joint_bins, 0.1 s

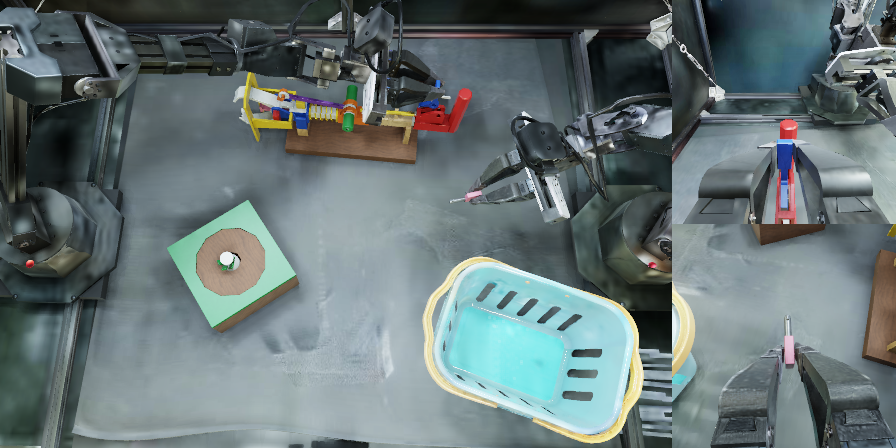R joints -37 -34 66 73 41 -105, 41 -188 144, -19 79 -58, 97 26 4, 6. L joints 30 31 4 61 -40 -49, 204 -136 165, -9 -98 -19, -100 8 4, 10. Camera -248 -5 862, 32 2 -95, 2 -100 -2

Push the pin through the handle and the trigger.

131 129 128 132 123 129 0 128 128 128 128 128 128 0
